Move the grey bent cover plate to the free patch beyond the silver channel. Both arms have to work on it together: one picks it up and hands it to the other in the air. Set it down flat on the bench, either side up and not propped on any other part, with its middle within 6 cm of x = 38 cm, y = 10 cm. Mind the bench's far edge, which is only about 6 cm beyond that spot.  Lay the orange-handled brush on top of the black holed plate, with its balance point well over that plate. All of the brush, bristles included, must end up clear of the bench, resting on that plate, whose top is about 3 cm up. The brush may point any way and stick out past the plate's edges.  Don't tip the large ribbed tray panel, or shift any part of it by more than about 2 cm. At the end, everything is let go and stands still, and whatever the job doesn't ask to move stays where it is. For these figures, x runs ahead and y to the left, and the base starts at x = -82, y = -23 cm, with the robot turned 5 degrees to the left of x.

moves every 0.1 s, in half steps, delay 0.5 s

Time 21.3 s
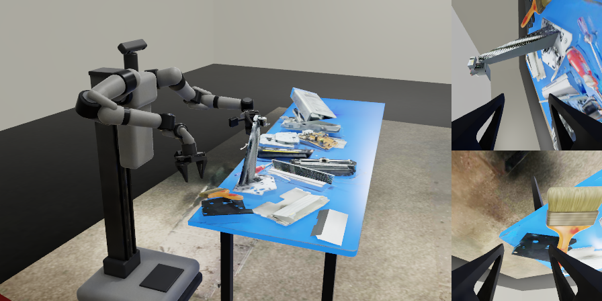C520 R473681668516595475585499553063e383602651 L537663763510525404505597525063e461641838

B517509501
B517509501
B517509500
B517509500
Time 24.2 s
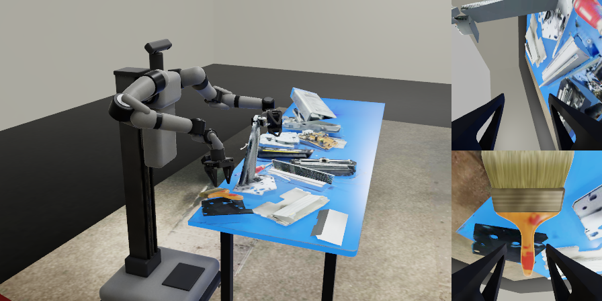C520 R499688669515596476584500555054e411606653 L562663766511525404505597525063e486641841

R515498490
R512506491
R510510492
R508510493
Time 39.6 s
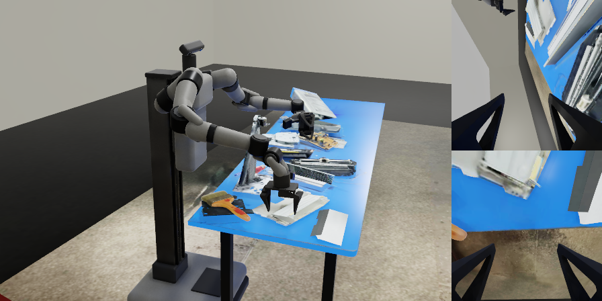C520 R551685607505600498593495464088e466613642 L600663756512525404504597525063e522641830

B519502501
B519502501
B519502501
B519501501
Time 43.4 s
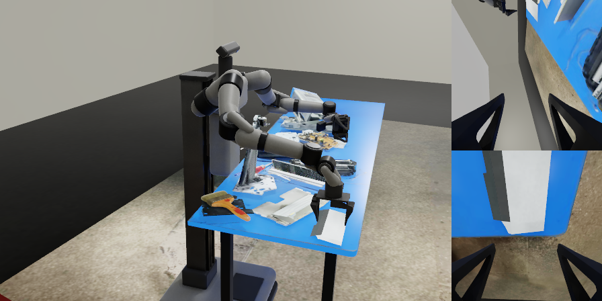C520 R589691596500600500594500466088e508617632 L637663746513525404504597525063e558641819

R500510500
R500510500
R499514498e510496505
R499516498e512496504
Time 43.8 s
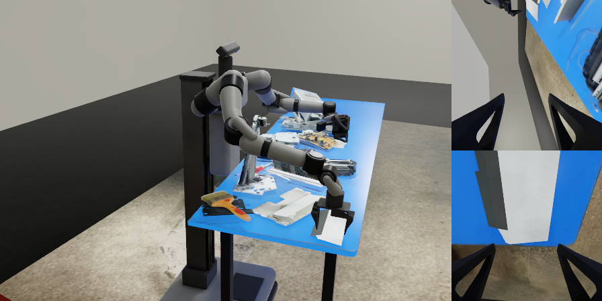C520 R589697596497600501594504467088e512621634 L637663746513525404504597525063e558641819

R504510499
R511498500
R506496498
R503496497
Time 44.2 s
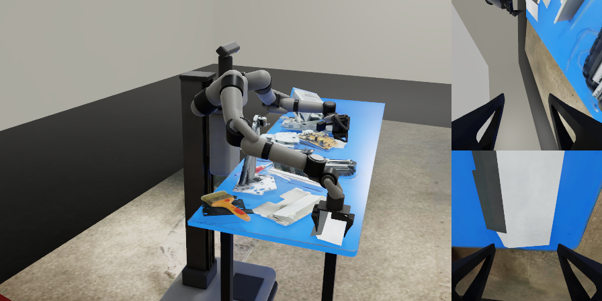C520 R589700596495600502594505467088e513622635 L637663746513525404504597525063e558641819

R505494496
R506496498
R505496496
R503496497
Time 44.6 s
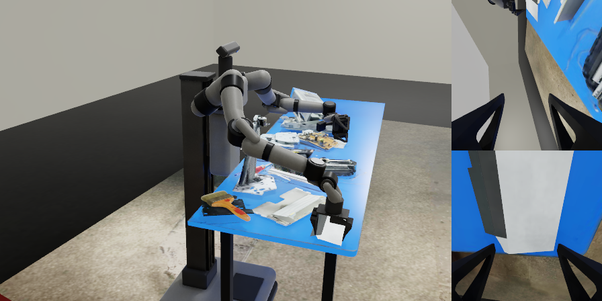C520 R588702596495600502594506467088e514622635 L637663746513525404504597525063e558641819

R503496497
R505494496
R505494496
R505494496
R503494497
R503496497
R505494496
R506494498
R503494497
R505494496
R505496496
R506494498
R503494497
R505494496
R505494496
R503496497
R503494497
R505494496
R506498494
R509502490
R507504491
R508504497
R508504497
R505502496
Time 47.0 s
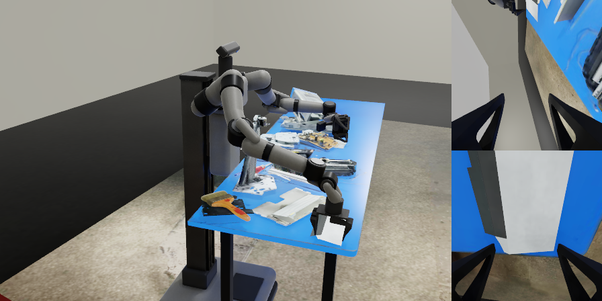C520 R588703596494600502594506467088e515622635 L637663746513525404504597525063e558641819

R505500496
R505502496
R503504497
R503504497
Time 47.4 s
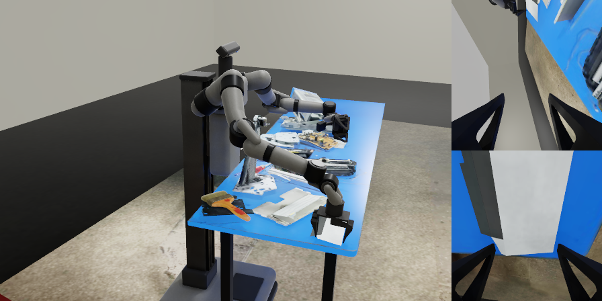C520 R589704595495600502594506467088e516623636 L637663746513525404504597525063e558641819

R501504497
R501504497
R501504497
R503504497
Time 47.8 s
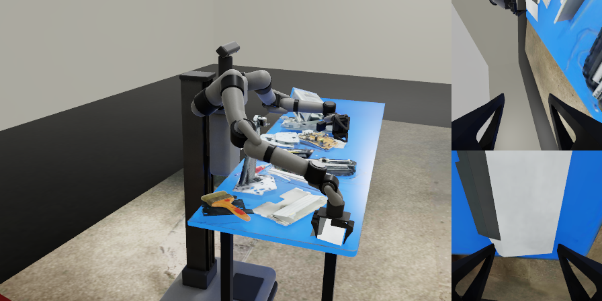C520 R589705595495600502594505467088e517624636 L637663746513525404504597525063e558641819

R503504497
R502506499
R502508499
R500500500
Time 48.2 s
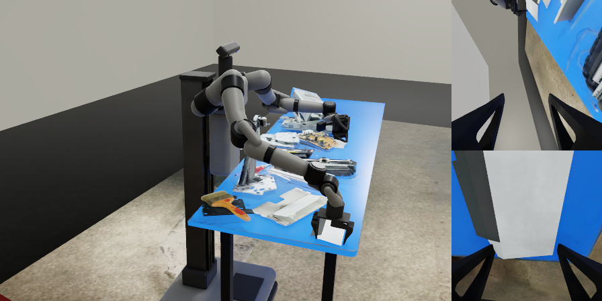C520 R589705595495600502594505467088e517624637 L637663746513525404504597525063e558641819

R500500500
hold
hold
hold
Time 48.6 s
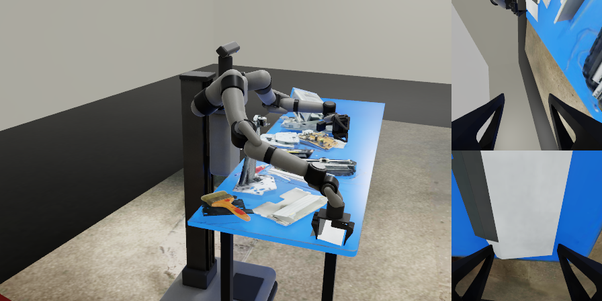C520 R590706595495600501594505467088e517624637 L637663746513525404504597525063e558641819

R499504498
R500508500
R500506500500500500460
R500506500500500500460
R496504501501500502460
R496504499501500502460
R496504499501500502460
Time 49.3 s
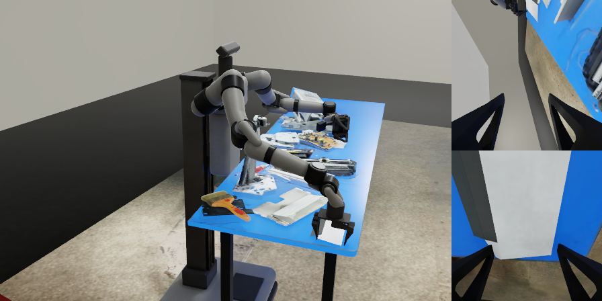C520 R590706595496600501594505467088e517624637 L637663746513525404504597525063e558641819

R496506501501500502460
R496504501
R496506501
R496504501
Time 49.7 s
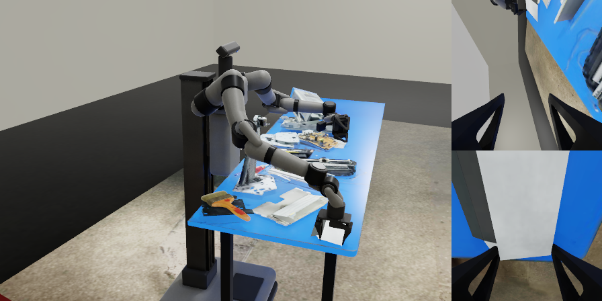C520 R590706594496600501594504467071e518624637 L637663746513525404504597525063e558641819

R496504501
R496504501
R496504501
R496504501
R496504501
R496504501
R506488492 L497502478
R517472481 L491504456
R519448483 L486506435
R523428488 L485510431
R524432490 L488510453
R522438503500500494490 L488510453
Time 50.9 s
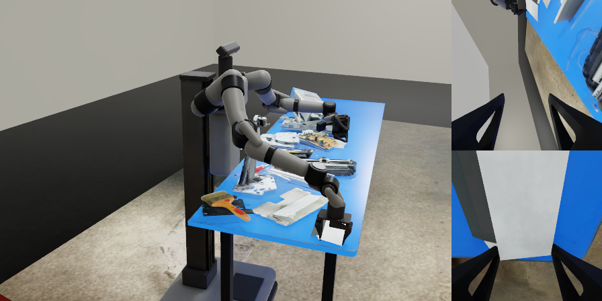C520 R590706594496600502594505467071e519624637 L637662745513525404505597525063e558641819

R515444518502502495490 L488512441
R512448517 L483510440
R518456528504502492490e483464489 L486508441500498500500
R525468547507504489490e482468491 L489512438
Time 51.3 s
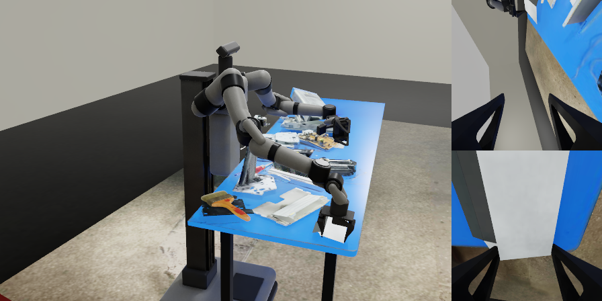C520 R592699592494600502594506467071e521622638 L634663733513524404505597525063e558644816

R528472543504502488490 L484510442
R531472546506502487490 L485510444
R528474550506506487490 L487508437
R523478543505504490490 L486506441
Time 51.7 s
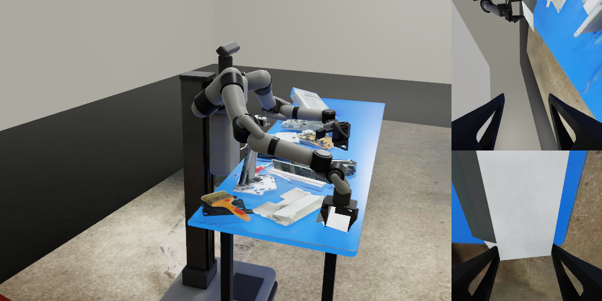C520 R594693598496600506594506466071e518618636 L632664722514524404504597525063e558648813

R525480548507502489490 L488504441
R523482549507504489490 L492504439
R523482549507502489490 L490500442
R521484541506502492490 L492500454
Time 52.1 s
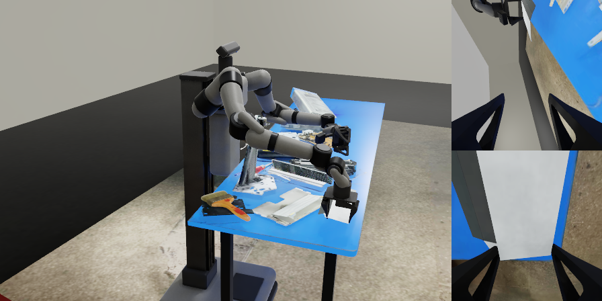C520 R599691609503599511593502463071e515616635 L629667710514524404504597525063e558652808

R514486529504504492490 L498500463
R513484525504502492490 L495502468
R511486519502502495490 L498502475
R512486515502502495490 L500502481
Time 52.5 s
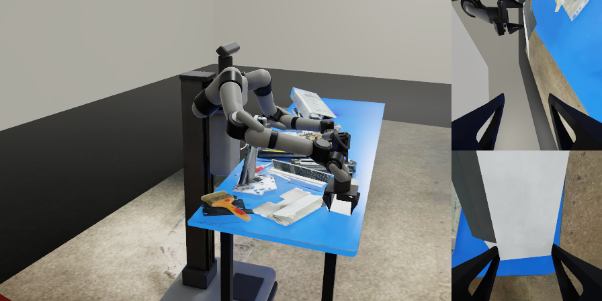C520 R603689620508598517592499462071e513615634 L625669698513524404503597524063e559656802

R511486513 L503502484
R512486515 L502504487
R511486513501500496490 L502504487
R512484515502500493490 L502504487
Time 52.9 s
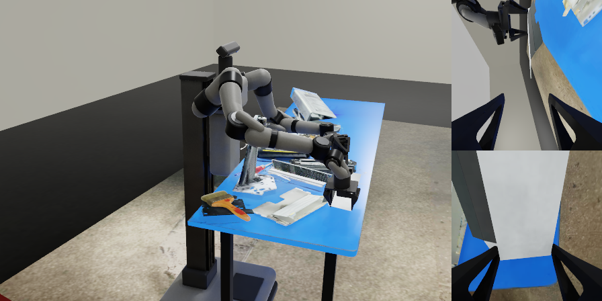C520 R604689625511597520591497460071e513616634 L624669691513523404504597524063e559658798

R511486513502500493490 L502504489
R508488506 L504502494
R504488501 L506502498
R504488501 L504502501
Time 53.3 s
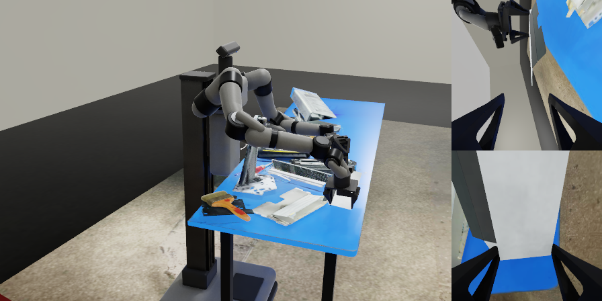C520 R605689627512597521591497459071e513616634 L623669688513523404504597524063e559659796

R506488500 L504502499
R506488500 L504502499
R506488500 L504502499
R506488500 L504502501
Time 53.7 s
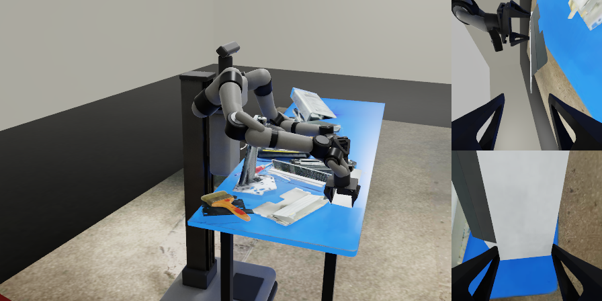C520 R606689629514597522591496459071e512616634 L623669687513523404504597524063e559659795

R506488500 L504502501
R506488500 L504502501
R506488500 L504504501
R504488501 L504504501
R504490501 L504502501
R504492501
R502494499
R502494499
R502494499
R504494501
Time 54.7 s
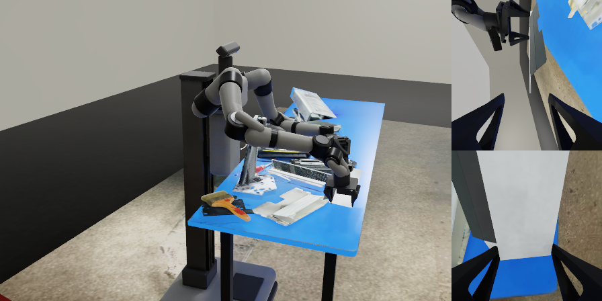C520 R606688629515596522591495459071e512616634 L623669687513523404504597524063e559659795

R504494501
R503494501
R502494499
R503494501
R502496499
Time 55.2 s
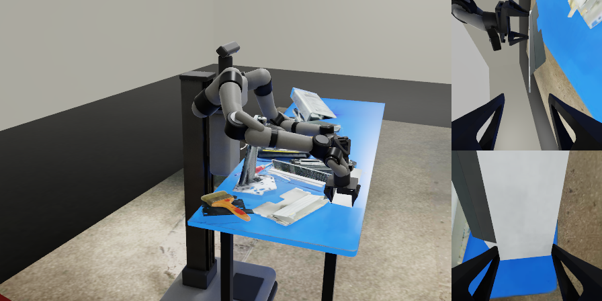C520 R606688629515596522591495459071e512616634 L624670687514524404504597525063e560660794

R502496499
R502496499
R503496501
R502496499 L500510481497500499490
R502496499 L498520463497500499490
R502496499 L494508470496502501495
R502496499 L501494472496502499486
R502496499 L507494472496500499486
L503496472496500499494
L497496473
L502496480
L502494487
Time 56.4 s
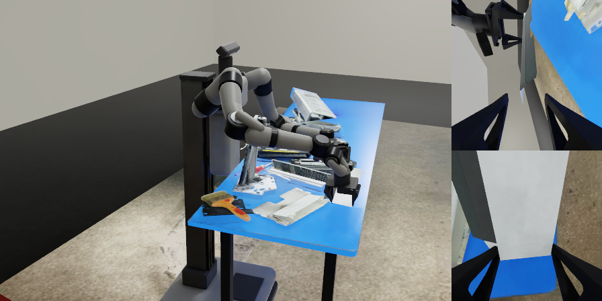C520 R606688629515596522591495459071e512615634 L623674681514526404504596526044e560661790

L502494487496502499495
L502496487496502499495
L499494485
L497492484
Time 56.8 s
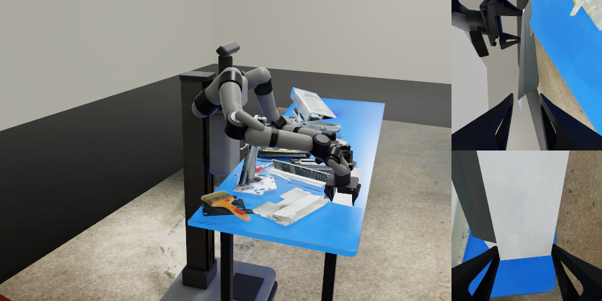C520 R606687629515596522591495459071e512615634 L624675676514525404504596526037e561661786

L497492491496500499468
L497492497496500499468
L497494499496500499484
hold
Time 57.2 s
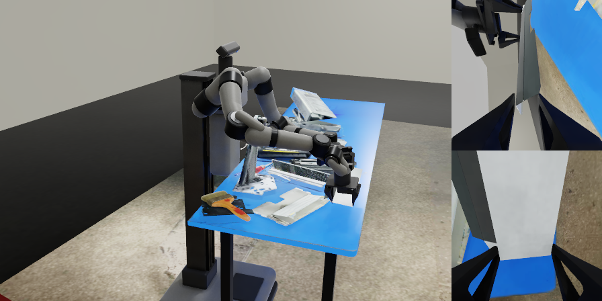C520 R606687629515596522591495459071e512615634 L625676674514525404504597526032e562660783

L498496501
L498494501
L497494499
L498496501
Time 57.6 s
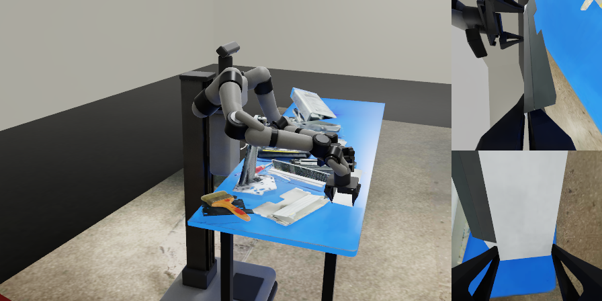C520 R606687629515596522591495459071e512615634 L625676672514524404504597525003e562660782

L496496501
L496496499
L498496501
L498496501
L498494501
L497496499
L496496501
L496496501
L498496501
L498496501
L498496501
L498496501
L496496501
L496496501
L498496501
L498496501
L498496501
L498496501
L496494499
L496496499
L498496501
L498496501
L498496501
R500498500500500500520 L498496501
R500498500500500500520 L496496501
R500500500500500500518 L496496499
L497492499
R497504503 L497490499
R497504503 L497490499
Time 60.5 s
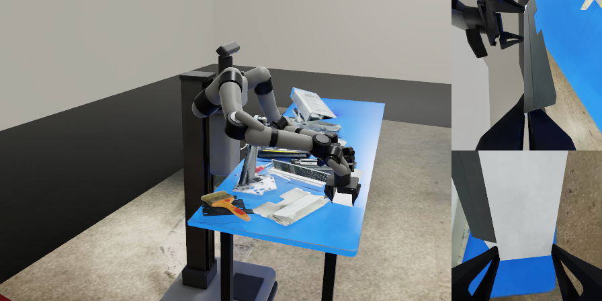C520 R606687629515596522591495459071e512615634 L625675672514524404504597525003e562660782

R496504501 L497492499
R488496485 L508494523499500503499
R481488469 L520494546499498504499
R468480456 L529500566502498506499
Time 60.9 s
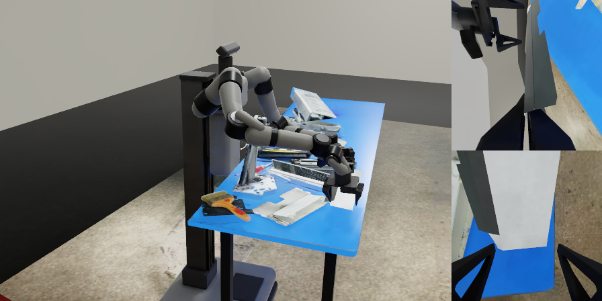C520 R607686629516596521591494459088e512615634 L625677673514525404505596526002e562660783

R459482455 L534496569501498504499
R462486464 L525494555501498502499
R460484471 L527490554499498503499
R454482471 L527492560499498504499
R453480468 L529490560501498504499
R449480463 L532496563501498504499
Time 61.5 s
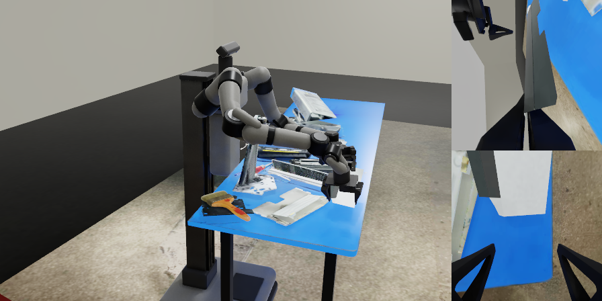C520 R603682622517596521591493459088e509612632 L630678684515528405501596528002e563659788

R452480470 L528498556501498502499
R455484473 L525496548499498503499
R469494485 L512486528
R485502499 L505492509493502498499
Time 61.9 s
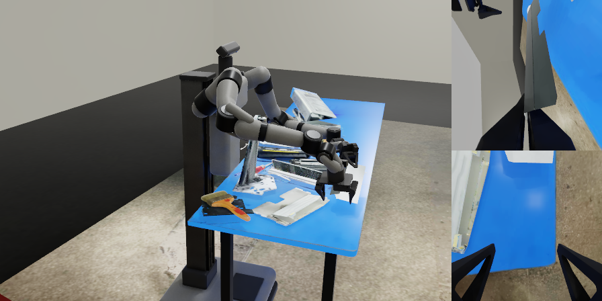C520 R596678615517596521591493458088e503607631 L636679695517530406497595530002e564656792

R493506509 L503502501493502498499
R494508508 L502506499493502498499
R494508508 L501502502493502498499
R494508508 L501494497493502498499
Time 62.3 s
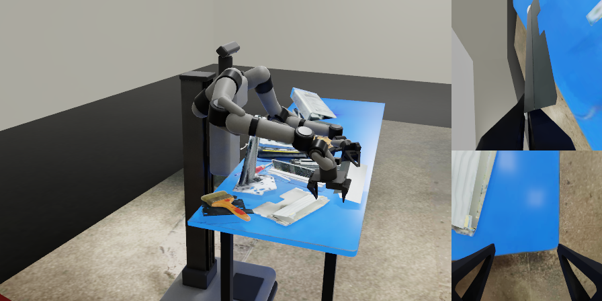C520 R589673608517597520590493458088e498603630 L641683705518535408493594535002e565654795

R494508506 L501488497493500498499
R494508506 L501488496493502498499
R494508508 L499496498494500500499
R494508508 L499498498494500500499
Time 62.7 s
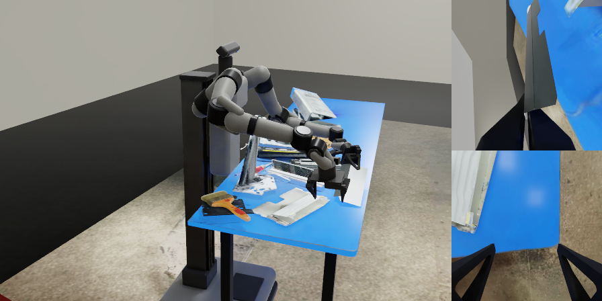C520 R589673608517597520591493458088e497603630 L641688707518535408494594535002e565654794

R494508506 L499502498
R494508506
R494508506 L498494501
R494508506 L498492501
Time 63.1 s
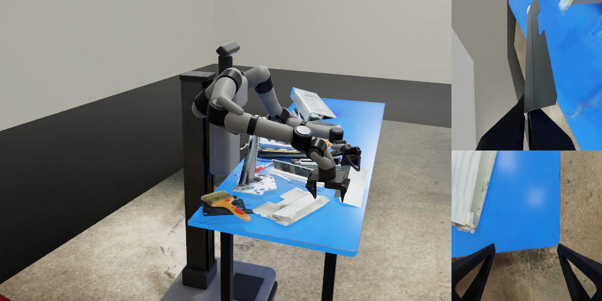C520 R589673608517597520591493458088e497603630 L641689706518534408494594533002e566654793

R494508508 L498494501
R496506506 L498492501
R498504505 L498494501
R498504505 L498494501
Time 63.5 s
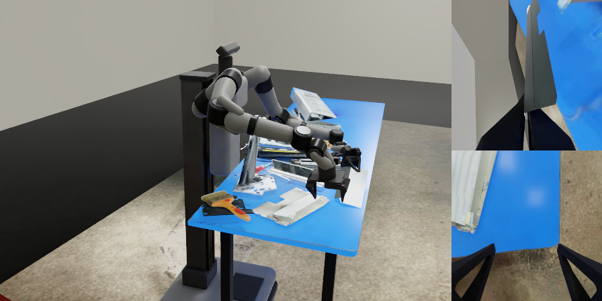C520 R589673608517597520591493458088e497603630 L641689706518533407494594532002e566654792

R498504505 L498494501
R498504505 L498494501
R498502505 L498494501
L498492501
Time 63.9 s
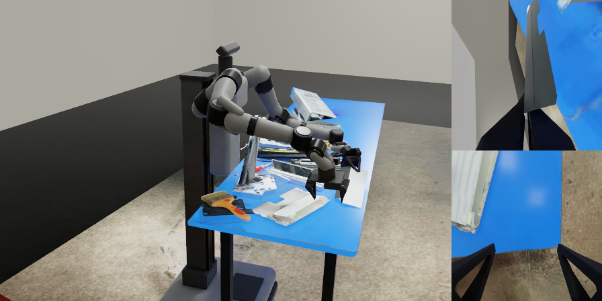C520 R588674608516597521591494459088e497603630 L641689705518533407494594532002e566654792

L498492501
L498494501
L498496501
L498496501
L498496501
L499496503
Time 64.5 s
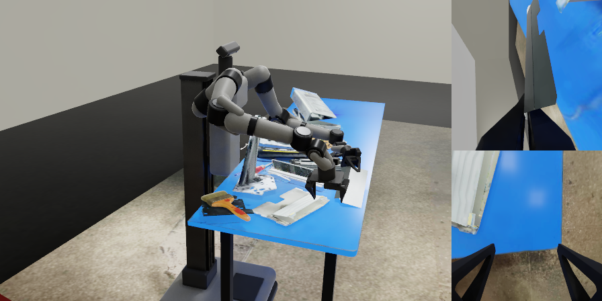C520 R588674609516596521591494459088e497603630 L642689706518533407494595532002e566654792

L499496503
L500496500
L500496500
L498494501
L498494501
L498496501
L500496500
L500496500
L500494500498502501514
L498494501498502501510
L500494500499500498507
L501492497
L500494500
L502494499
L504498501506500498510
L506502500511500494510
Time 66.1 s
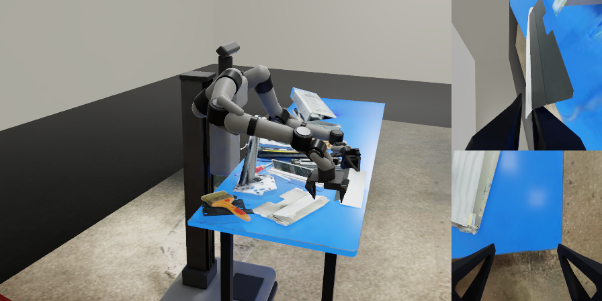C520 R588674609516596521591494459088e497603630 L641690706517532407494595532012e566654792

L507508502516500492516
L509504501518498492512
L508508504520498491510
L506514506520500491505
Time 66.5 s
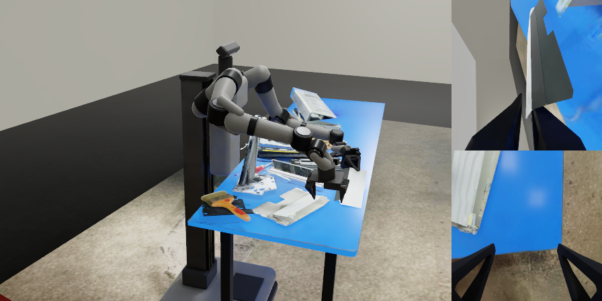C520 R588674609516596521591494459088e497603630 L641689706517532407494595532016e566654792

L505520509525500492508
L507518508526500491506
L510514509526500489507
L512516515528498488500
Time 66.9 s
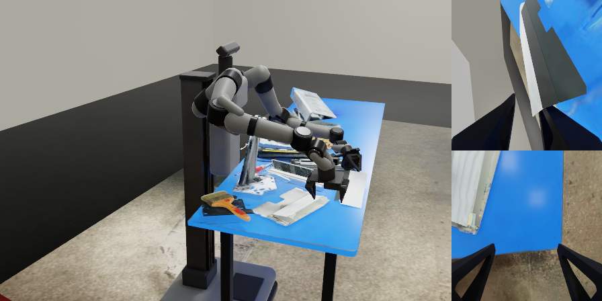C520 R588674609516596521591494459088e497603630 L642691706520541411499591542034e566654793

L514514523526498489500
L514510529522500490500
L519498536514500493500
L519490538507500495500
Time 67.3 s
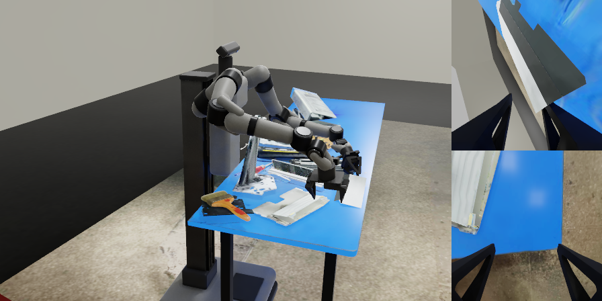C520 R588674609516596521591494459088e497603630 L643696708522554419503583556043e566652795

L512466536
L506442530
L504416530
L503406533
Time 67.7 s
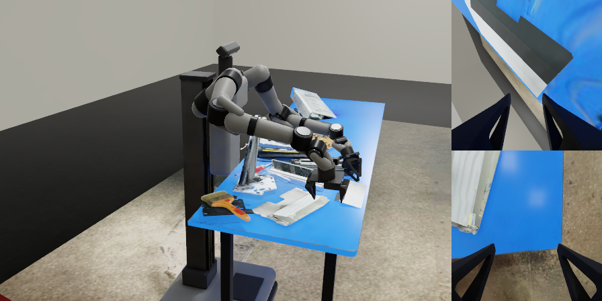C520 R588674609516596521591494459088e497603630 L645699713526563427507574567045e567650797

L506400540
L504398543
L501438527e504452530
L502482512e503474514
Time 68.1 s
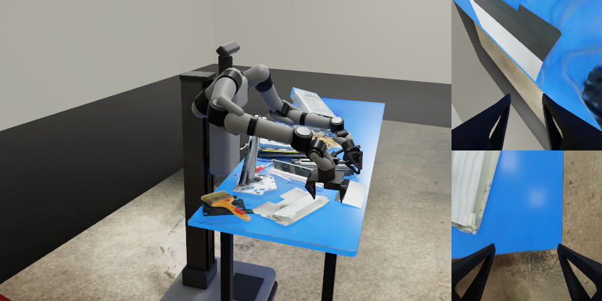C520 R588674609516596521591494459088e497603630 L646689719525564427508574567045e567645802

L499504503
L497504499
hold
hold
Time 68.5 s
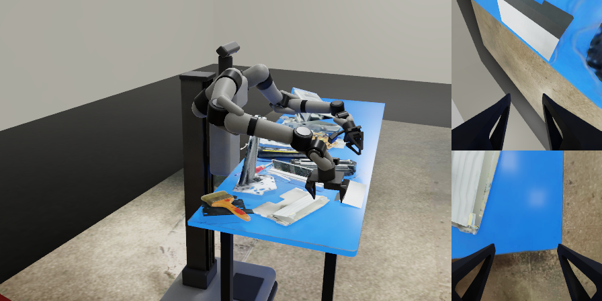C520 R588674609516596521591494459088e497603630 L648670726527564427509573567045e568638809

hold
hold
hold
hold
